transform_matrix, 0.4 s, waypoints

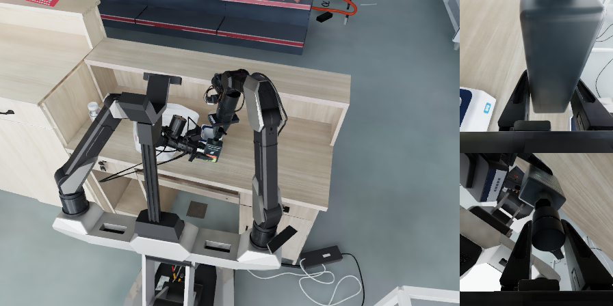R 287 -126 254, -4 24 -97, 58 -78 -22, 30. L 283 -86 120, 8 -90 -43, -100 -9 1, 36. Camera -519 -312 1112, 63 11 -77, 18 -98 0
right matrix: 0.811 0.584 -0.037 0.287 0.575 -0.782 0.240 -0.126 0.111 -0.216 -0.970 0.254; gripper: 0.030
left matrix: 0.048 -0.996 0.076 0.283 -0.426 -0.090 -0.900 -0.086 0.904 0.011 -0.428 0.120; gripper: 0.036

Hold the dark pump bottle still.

right matrix: 0.855 0.519 -0.022 0.301 0.512 -0.835 0.202 -0.137 0.086 -0.184 -0.979 0.248; gripper: 0.000
left matrix: 0.040 -0.997 0.069 0.280 -0.410 -0.080 -0.909 -0.086 0.911 0.008 -0.412 0.122; gripper: 0.000
